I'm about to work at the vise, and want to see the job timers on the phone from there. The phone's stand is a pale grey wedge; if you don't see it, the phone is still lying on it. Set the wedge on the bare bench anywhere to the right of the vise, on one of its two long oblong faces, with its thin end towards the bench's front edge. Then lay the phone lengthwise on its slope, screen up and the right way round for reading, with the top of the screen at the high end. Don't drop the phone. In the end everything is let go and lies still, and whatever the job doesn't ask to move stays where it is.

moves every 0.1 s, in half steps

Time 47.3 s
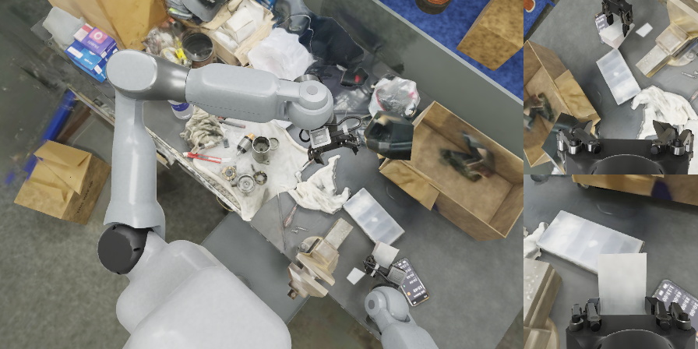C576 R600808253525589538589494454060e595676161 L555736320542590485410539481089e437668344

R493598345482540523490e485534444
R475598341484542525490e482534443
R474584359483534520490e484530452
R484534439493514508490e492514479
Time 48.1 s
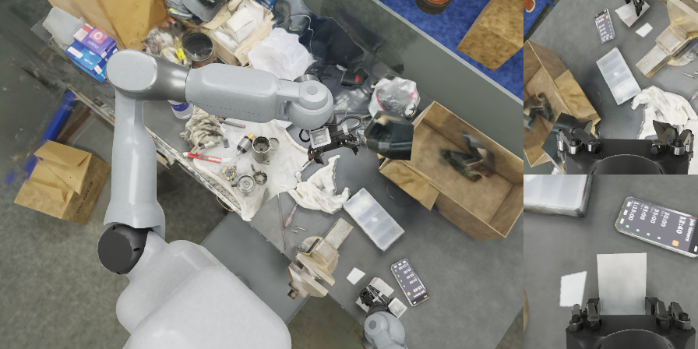C576 R597824227520595523575500434060e592681152 L555736320542590485410539481089e437668344

R496502498
R495502496
R496502495
R496502495
R494502495
R495502496
R495502496
R496502495
R496502495
R498502497
R496502498
R495502496
R495502496
R496502495
R496504495
R496502495
R495502496
R495502496
R496502495
R496502495
R495502496
R495506496
R495512496
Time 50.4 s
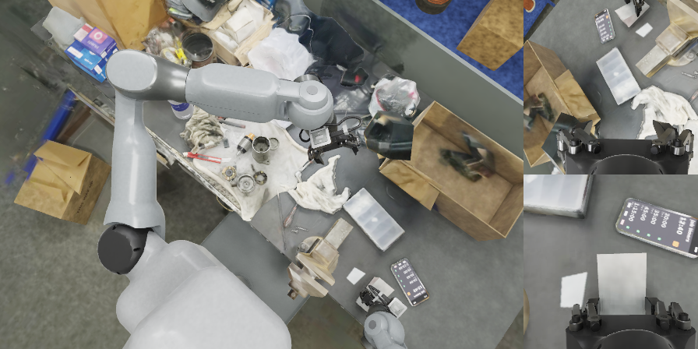C576 R597824227520595524575500434060e592682152 L555736320542590485410539481089e437668344

R494514495
R494514492497500502490
R492514493
R495514494
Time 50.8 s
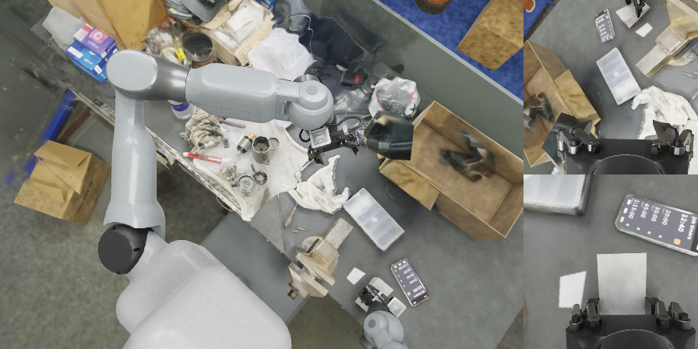C576 R597826227520595523575500434060e593682154 L555736320542590485410539481089e437668344

R492514493
R494512495
R494508495
R495508494
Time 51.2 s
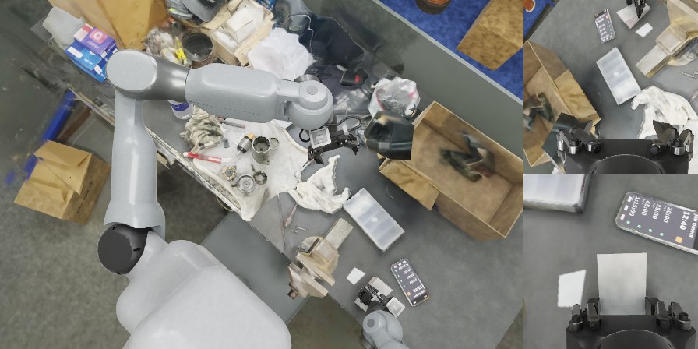C576 R597827227520595523575500434060e594682156 L555736320542590485410539481089e437668344

R494508495
R494508495
R494508495
R495510494
